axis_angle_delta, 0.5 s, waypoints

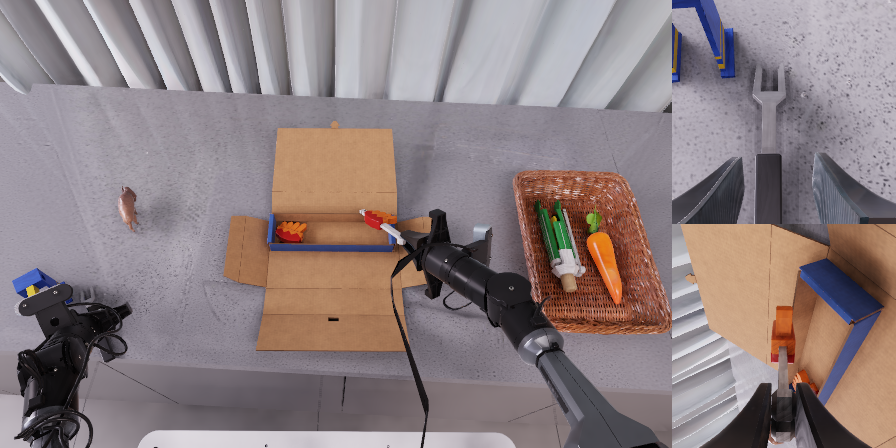R 382 -135 117, 69 53 -49, -55 -5 -83, 11. L 246 420 62, 53 29 -79, 51 -86 3, 36. Camera -3 -10 854, 49 0 -87, 1 -100 0

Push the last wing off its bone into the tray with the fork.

right position: 0.0 0.0 0.0; gripper: 0.0
left position: -0.2 0.6 -4.7; rotation: 0.70 0.44 -0.56 3.9; gripper: 3.6
